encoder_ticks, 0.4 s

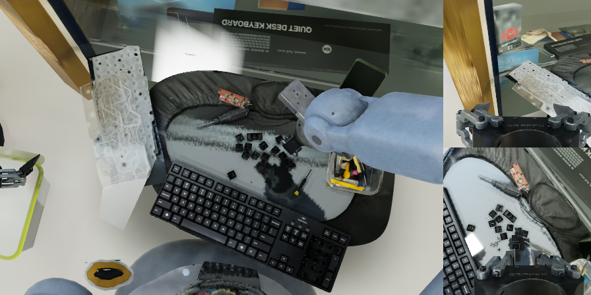R joints 64 68 -118 114 125 -30 12, 392 -88 122, 9 12 -99, 80 -60 0, 27. L joints 99 -70 -88 -114 -11 28 70, 290 452 156, 75 -30 -59, -37 -93 1, 103. Camera 121 12 1233, 20 3 -98, 17 -99 0
2776,2822,703,3347,3470,1706,2180,27,3170,1256,1044,748,1927,2364,2842,103

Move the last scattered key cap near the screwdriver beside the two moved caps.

done
